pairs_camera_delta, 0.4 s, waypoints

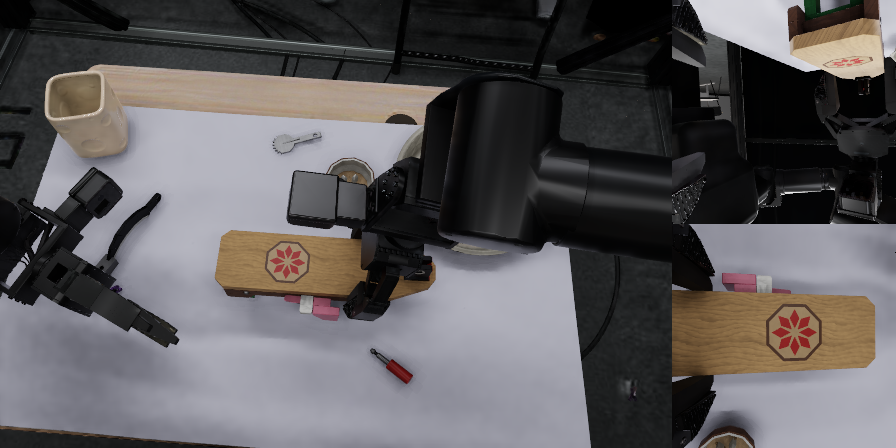R 19 61 705, -31 36 88, 7 -91 40, 76. L -183 128 599, 87 44 -20, -3 -35 -94, 82. Camera 759, 0 -41 -91

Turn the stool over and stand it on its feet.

R: position x=+4 y=+1 z=+3 rotation rx=-0.2 ry=-0.8 rz=+0.4 grip=-41 | L: grip=+1
